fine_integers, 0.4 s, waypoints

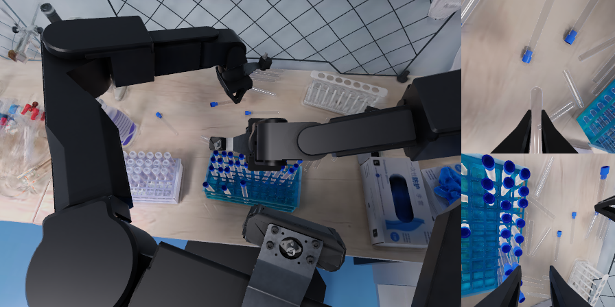R 425 86 185, 35 23 -91, 87 28 41, 29. L 591 194 104, -10 -11 -99, -73 -67 15, 10. Base. Camera 160 35 722, 39 17 -91, 33 -94 -4
42465,8563,18492,16935,23817,6046,2879,59081,19364,10450,27458,-12059,-723,964,0,0,0

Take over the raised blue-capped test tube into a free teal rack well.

49259,8818,19772,13294,21643,6246,2988,59780,9261,12852,28554,-8296,-3014,0,0,0,-5
